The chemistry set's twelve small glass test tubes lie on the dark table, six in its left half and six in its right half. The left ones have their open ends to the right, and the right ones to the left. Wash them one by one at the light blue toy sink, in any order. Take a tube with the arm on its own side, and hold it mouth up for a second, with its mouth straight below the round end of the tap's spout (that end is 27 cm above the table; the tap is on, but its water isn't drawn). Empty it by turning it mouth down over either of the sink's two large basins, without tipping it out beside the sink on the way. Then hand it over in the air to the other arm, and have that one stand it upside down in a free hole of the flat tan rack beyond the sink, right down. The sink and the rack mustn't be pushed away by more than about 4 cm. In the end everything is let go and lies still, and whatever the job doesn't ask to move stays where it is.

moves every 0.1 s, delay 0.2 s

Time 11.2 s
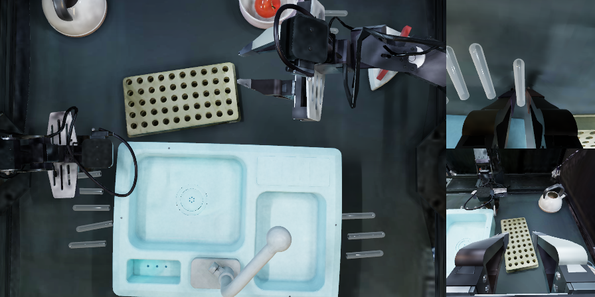C588 R506652281413549507494502400032 L440719253533595502496499600009

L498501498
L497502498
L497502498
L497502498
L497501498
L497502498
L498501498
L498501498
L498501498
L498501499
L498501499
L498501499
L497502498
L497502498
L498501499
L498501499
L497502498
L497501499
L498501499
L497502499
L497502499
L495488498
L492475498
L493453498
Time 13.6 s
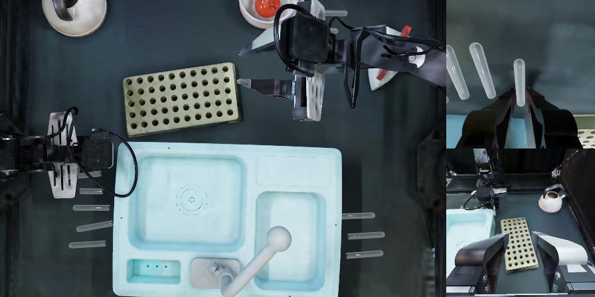C588 R506652281413549507494502400032 L439718253532595502496499600008

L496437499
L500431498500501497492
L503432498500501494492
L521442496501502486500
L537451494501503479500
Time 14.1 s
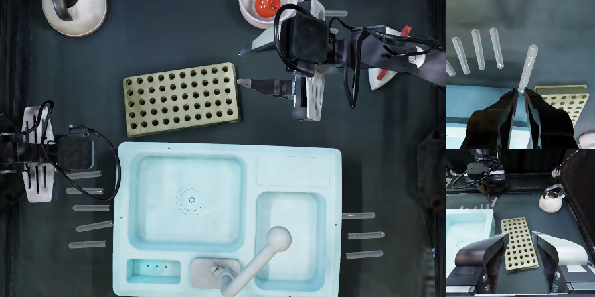C588 R506652281413549507494502400032 L437694253534594502496499600000

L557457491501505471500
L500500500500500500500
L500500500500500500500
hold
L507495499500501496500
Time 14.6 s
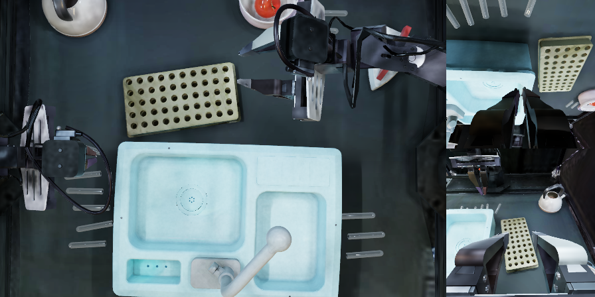C588 R506652281413549507494502400032 L446684252549587502499499600000

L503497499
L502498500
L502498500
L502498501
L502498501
